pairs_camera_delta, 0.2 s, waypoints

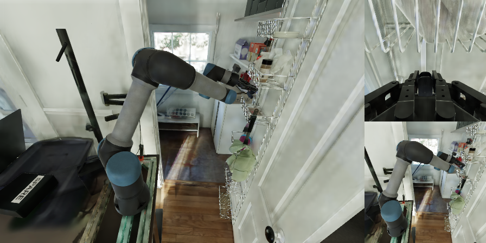R 414 -196 855, 93 37 3, -18 53 -83, 22. Camera 650, 2 -84 -54

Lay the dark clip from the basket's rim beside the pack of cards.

position x=+6 y=+10 z=+5 rotation rx=+0.7 ry=-1.8 rz=+2.8 grip=-22
